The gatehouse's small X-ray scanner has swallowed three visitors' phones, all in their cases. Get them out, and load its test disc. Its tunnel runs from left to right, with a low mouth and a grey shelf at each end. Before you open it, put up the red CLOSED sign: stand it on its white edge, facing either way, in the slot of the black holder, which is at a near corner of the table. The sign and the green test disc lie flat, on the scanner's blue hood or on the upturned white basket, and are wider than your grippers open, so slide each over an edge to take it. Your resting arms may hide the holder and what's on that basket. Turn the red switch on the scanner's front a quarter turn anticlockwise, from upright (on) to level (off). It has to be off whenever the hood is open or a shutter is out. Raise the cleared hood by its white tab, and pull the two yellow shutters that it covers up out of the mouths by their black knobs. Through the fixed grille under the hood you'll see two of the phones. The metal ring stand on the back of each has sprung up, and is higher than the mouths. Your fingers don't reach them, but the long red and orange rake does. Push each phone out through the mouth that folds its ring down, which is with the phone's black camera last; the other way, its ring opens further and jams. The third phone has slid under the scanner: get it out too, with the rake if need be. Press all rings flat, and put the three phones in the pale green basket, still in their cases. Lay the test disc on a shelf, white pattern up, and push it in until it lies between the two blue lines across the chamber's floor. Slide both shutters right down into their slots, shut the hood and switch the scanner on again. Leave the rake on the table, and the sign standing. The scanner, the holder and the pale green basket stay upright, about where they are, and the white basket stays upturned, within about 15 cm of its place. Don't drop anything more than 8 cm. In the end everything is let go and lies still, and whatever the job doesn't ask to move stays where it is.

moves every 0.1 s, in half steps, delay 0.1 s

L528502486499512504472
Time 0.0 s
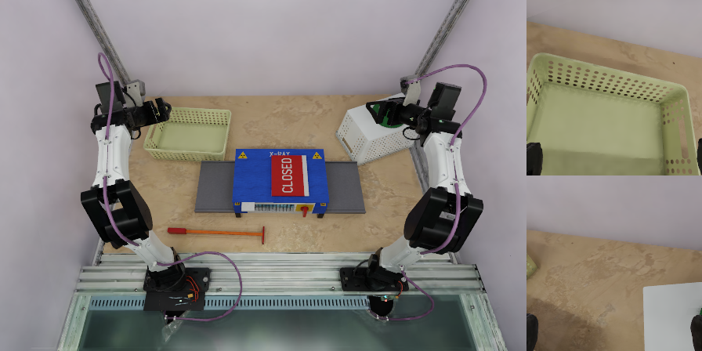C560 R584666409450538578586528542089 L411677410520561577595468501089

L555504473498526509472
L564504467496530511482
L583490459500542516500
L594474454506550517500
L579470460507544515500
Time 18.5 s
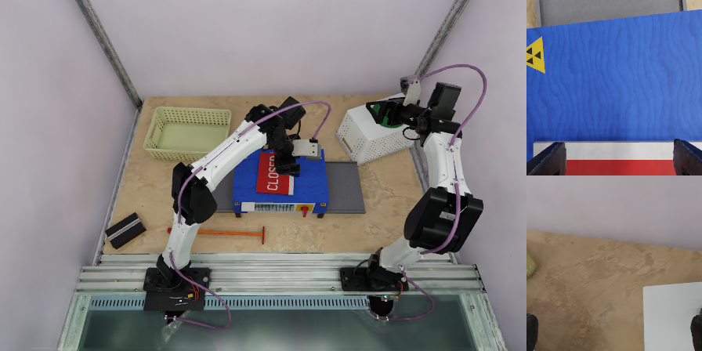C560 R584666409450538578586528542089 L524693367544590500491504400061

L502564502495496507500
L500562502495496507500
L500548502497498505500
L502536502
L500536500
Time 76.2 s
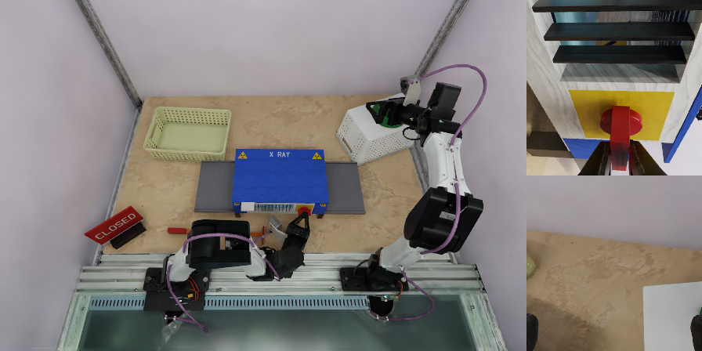C560 R584666409450538578586528542089 L530716337539508592503400507010

L498510500498500490500
L498508502498500492500
L498510500
L498508500
L498508500
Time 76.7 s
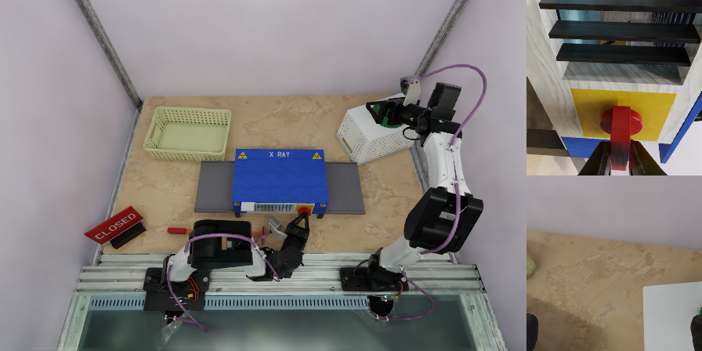C560 R584666409450538578586528542089 L530716337540506592498400507010

L498508500
L498508500
L498508500
L498508500498500502521
L498508500498500502521
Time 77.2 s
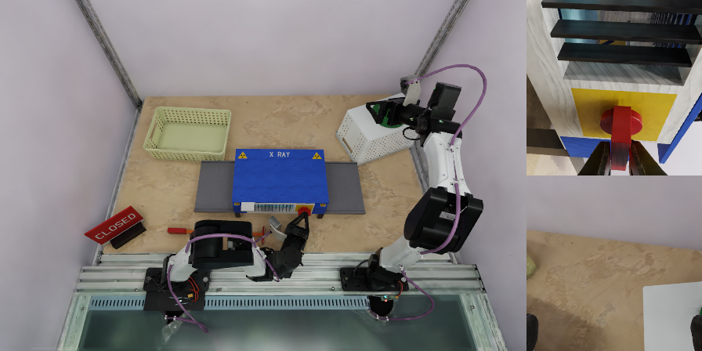C560 R584666409450538578586528542089 L530716337540506592496400508012

L500506502499500506515
L510492498504504507500
L510490498504504507500
L510490498504504507500
L496500472504502516500
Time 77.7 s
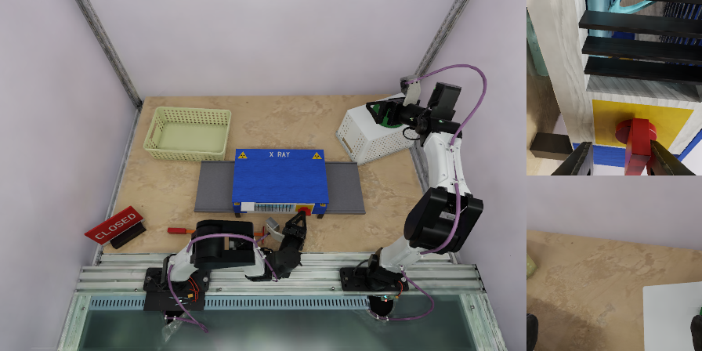C560 R584666409450538578586528542089 L528718338539507592495401510030

L480510449503502524500
L464518430503500530500
L462520433502500526500
L460496450503500530500
L460460468502498528500
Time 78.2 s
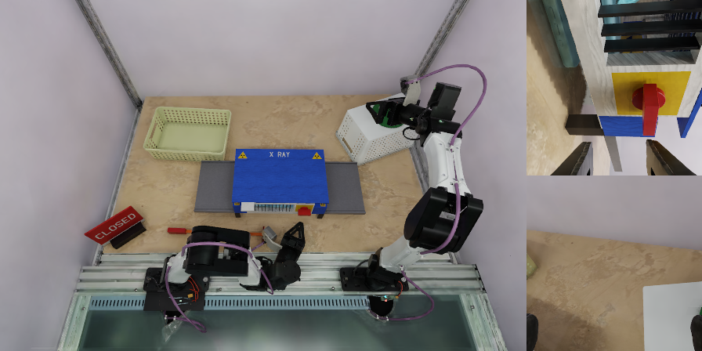C560 R584666409450538578586528542089 L525721329540511591510401508030

L457448481502498534500
L455458483503500540500
L449490491502502553532
L446510496504502563532
L443504494502502563521
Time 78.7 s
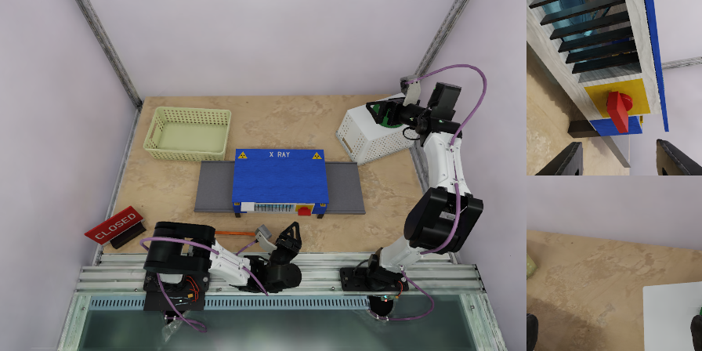C560 R584666409450538578586528542089 L519713326537519591531405507051

L445494492499504560500
L448484489498506556500
L448480489498506554500
L446480490496506554500
L444478490496506554500
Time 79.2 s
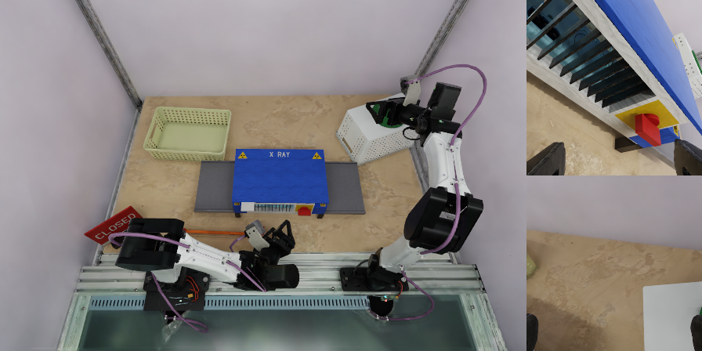C560 R584666409450538578586528542089 L509711326530531590562422506062

L443476492496506554500
L441476493498506554500
L443476492498506554500
L443478492498506554500
L445476494498506554500
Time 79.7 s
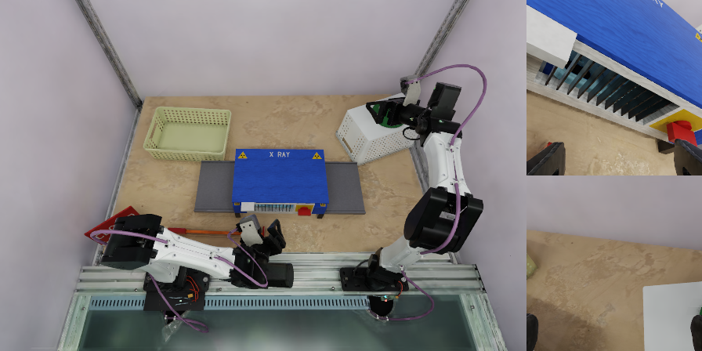C560 R584666409450538578586528542089 L499706325521541589583445506062

L446476496498506554500
L448476495498508556500
L450476497500510555500
L459478499500514555500
L469478501500518553500
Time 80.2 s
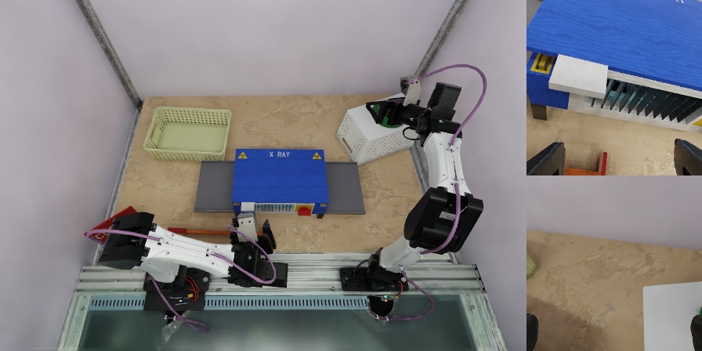C560 R584666409450538578586528542089 L491703325509547588596474504062

L477484515499514543500
L480492529500512535500
L488504546501506522500
L495514550501506512500
L504522544501506506500
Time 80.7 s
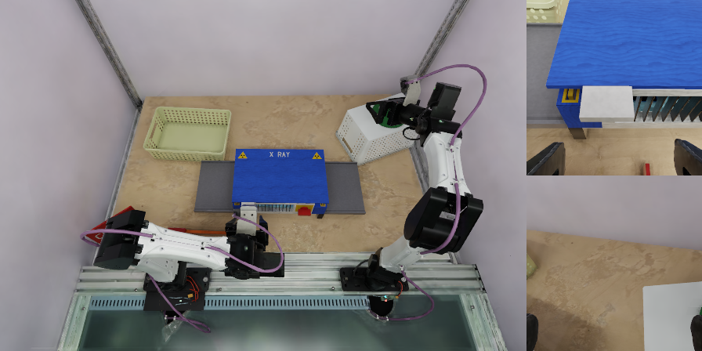C560 R584666409450538578586528542089 L486702330502550587600498499062

L508520537502506502500
L512514528502506498500
L509510523
L506508519501502496500
L506506517
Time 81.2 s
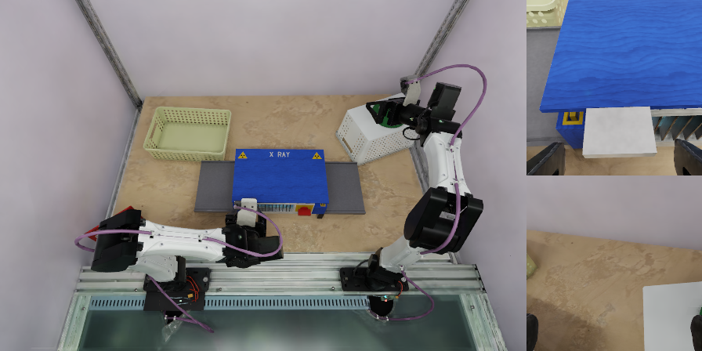C560 R584666409450538578586528542089 L484706336500551586600502498062

L504506516
L502508516503500495500
L501506514
L505502511503500493500
L505500505503500493500
